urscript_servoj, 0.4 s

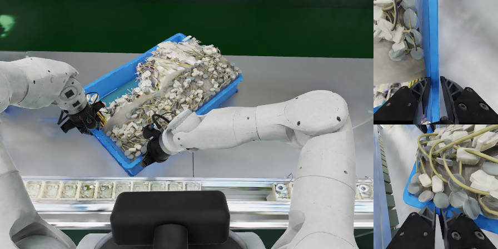R joints 3 -68 -32 -98 115 24 -6, 357 106 69, 3 58 -81, 80 -50 -33, 0. L joints -33 -65 83 -82 -27 -29 -31, 462 292 93, 1 -7 -100, -67 74 -6, 18. Camera -5 -6 850, 55 -3 -84, -1 -100 3
servoj([0.0561, -1.1825, -0.5499, -1.7156, 2.0005, 0.4143, -0.1106]) # right
rq_move(255) # right
servoj([-0.5797, -1.1392, 1.4463, -1.4237, -0.4721, -0.5127, -0.5361]) # left
rq_move(197) # left

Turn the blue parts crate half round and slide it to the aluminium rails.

servoj([0.0320, -1.2677, -0.5015, -1.6478, 2.0482, 0.3896, -0.1759]) # right
servoj([-0.5560, -1.1332, 1.5110, -1.3694, -0.4262, -0.5829, -0.5233]) # left
rq_move(212) # left
